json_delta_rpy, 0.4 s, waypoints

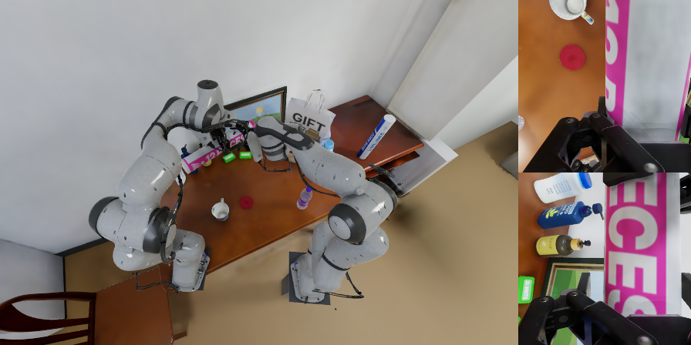R 502 117 424, 28 84 -46, 35 35 87, 89. L 433 174 421, 0 0 -100, 71 70 0, 67. Camera -197 -36 1244, 52 2 -85, 7 -100 2

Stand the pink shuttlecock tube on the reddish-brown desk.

{"right": {"position": {"x": -0.9, "y": -1.6, "z": 0.7}, "rotation": {"roll": -0.1, "pitch": 0.0, "yaw": 0.3}, "grip": 0.62}, "left": {"position": {"x": 0.3, "y": -0.1, "z": -0.3}, "rotation": {"roll": 0.0, "pitch": -0.2, "yaw": 0.1}, "grip": 0.62}}
